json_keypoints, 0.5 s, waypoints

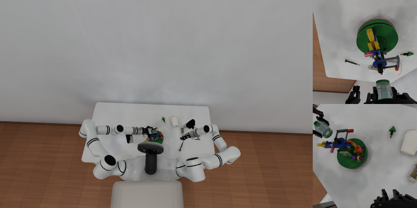R 301 -249 151, 10 44 -89, 68 -68 -26, 19. L 323 -14 217, 21 -76 -62, 96 27 -1, 34. Camera -149 -22 1473, 50 0 -86, 1 -100 1
{"right": {"points": [289.0, -301.8, 258.2, 287.6, -235.4, 156.3, 314.5, -262.4, 146.0]}, "left": {"points": [298.1, 77.5, 290.6, 349.1, -6.3, 216.4, 297.4, -20.9, 216.8]}}

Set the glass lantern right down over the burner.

{"right": {"points": [289.2, -301.6, 258.4, 287.6, -235.1, 156.6, 314.9, -262.4, 146.2]}, "left": {"points": [300.5, 70.6, 275.7, 345.6, -14.8, 201.5, 305.3, -26.1, 201.9]}}
